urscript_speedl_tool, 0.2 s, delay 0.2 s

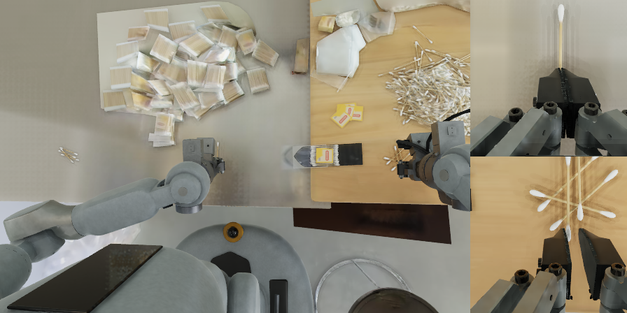R 293 817 148, 1 98 21, 100 0 -1, 12. L -205 881 204, 1 92 40, 100 0 -3, 3. Camera 850, -16 96 23, 99 17 0

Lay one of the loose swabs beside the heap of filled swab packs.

speedl(in_tool([-0.003, 0.001, 0.003, 0.00, 0.00, 0.00]), a=5) # right
rq_move(224) # right
speedl(in_tool([-0.001, 0.001, 0.003, 0.00, 0.00, 0.00]), a=5) # left
rq_move(255) # left
